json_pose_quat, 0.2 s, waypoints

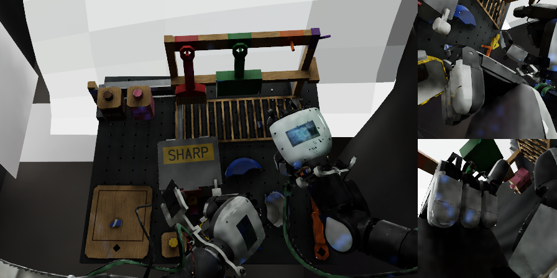R 482 -144 116, 22 68 -70, -84 -23 -49, 35, tips 51 109 75, 54 49 79, 28 80 14, 41 79 -2, 54 79 -14. L 320 -14 93, 0 1 -100, 62 -78 -1, 47, tips 38 -110 75, 38 -37 78, 23 -73 15, 37 -72 0, 53 -72 -12. Camera 147 -12 851, 43 0 -90, -4 -100 -2
{"right": {"position": [0.482, -0.144, 0.116], "rotation": [0.375, -0.780, 0.492, 0.096], "gripper": 0.035, "thumb": [0.051, 0.109, 0.075], "index": [0.054, 0.049, 0.079], "middle": [0.028, 0.080, 0.014], "ring": [0.041, 0.079, -0.002], "little": [0.054, 0.079, -0.014]}, "left": {"position": [0.320, -0.014, 0.093], "rotation": [0.005, -0.945, -0.328, 0.001], "gripper": 0.047, "thumb": [0.038, -0.110, 0.075], "index": [0.038, -0.037, 0.078], "middle": [0.023, -0.073, 0.015], "ring": [0.037, -0.072, 0.000], "little": [0.053, -0.072, -0.012]}}

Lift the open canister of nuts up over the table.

{"right": {"position": [0.484, -0.138, 0.112], "rotation": [0.351, -0.775, 0.519, 0.085], "gripper": 0.030, "thumb": [0.051, 0.108, 0.074], "index": [0.054, 0.050, 0.079]}, "left": {"position": [0.322, 0.016, 0.101], "rotation": [0.005, -0.948, -0.317, 0.002], "gripper": 0.000}}
